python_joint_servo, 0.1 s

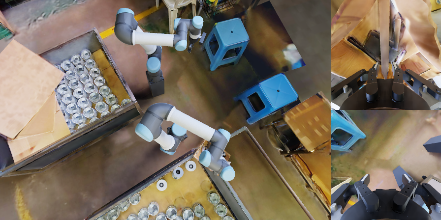R joints -205 -116 117 -90 -91 18, -329 -282 488, 2 1 -100, 68 73 2, 85. L joints -51 -68 -107 -111 110 43, -129 523 538, -10 -43 -90, 99 -12 -5, 35. Camera 173 447 1809, -9 -23 -97, -93 36 0
right.servo_j([-3.572, -2.025, 2.044, -1.575, -1.588, 0.314])
right.gripper.move(0.085)
left.servo_j([-0.886, -1.192, -1.872, -1.941, 1.926, 0.742])
left.gripper.move(0.035)

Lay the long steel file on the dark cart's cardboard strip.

left.servo_j([-0.870, -1.170, -1.924, -1.903, 1.932, 0.759])
